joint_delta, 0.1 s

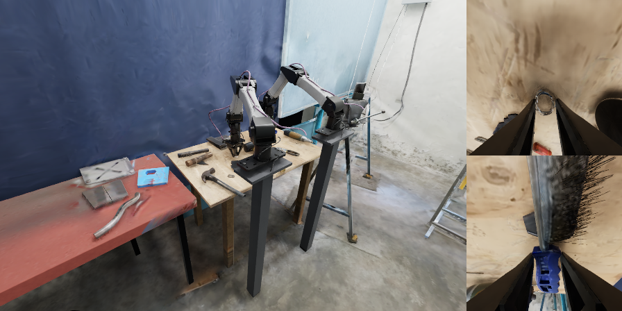R joints -3 157 104 -38 0 -96, 451 -268 41, -2 -1 -100, 100 5 -2, 38. L joints -24 158 97 -32 0 -29, 390 64 16, -4 1 -100, 9 -100 -1, 29. Camera -487 746 646, 69 -52 -50, -60 -80 0

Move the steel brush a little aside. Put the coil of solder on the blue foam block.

R500481493490500500462 L500458494478498501471
